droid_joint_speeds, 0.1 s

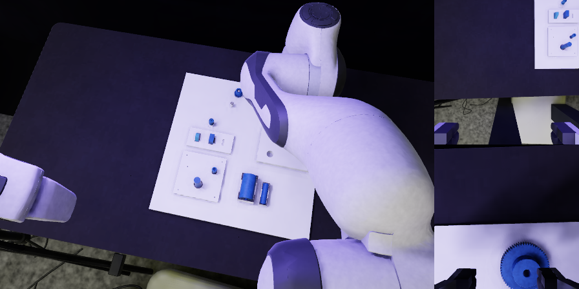R joints 9 56 0 -74 -2 130 55, 734 -138 65, 0 -2 -100, 0 -100 2, 51. L joints 0 -38 0 -159 0 120 45, 326 253 314, -1 -1 -100, 1 -100 1, 78. Camera 305 -50 807, 33 7 -94, 22 -98 0

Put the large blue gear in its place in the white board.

[-0.05, 0.00, 0.00, -0.03, 0.00, 0.03, -0.03, 0.33, 0.00, 0.00, 0.00, 0.00, 0.00, 0.00, 0.00, 0.00]
